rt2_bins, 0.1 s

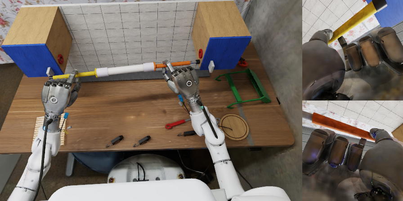R 533 -91 325, 87 48 -13, -21 13 -97, 11, tips -39 -156 236, -40 -176 238, -19 -147 138, 2 -150 134, 22 -156 126. L 499 243 327, 97 -14 -19, 20 8 98, 12, tips -67 158 222, -68 180 224, -35 155 128, -17 158 123, 1 165 116. Camera 19 -17 903, 52 -2 -85, -5 -100 0

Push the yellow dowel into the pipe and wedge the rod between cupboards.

0 131 128 128 128 128 128 255 128 128 128 128 128 128 128 128 128 128 128 128 128 128 128 131 128 128 128 128 128 255 128 128 128 128 128 128 128 128 128 128 128 128 128 128 128
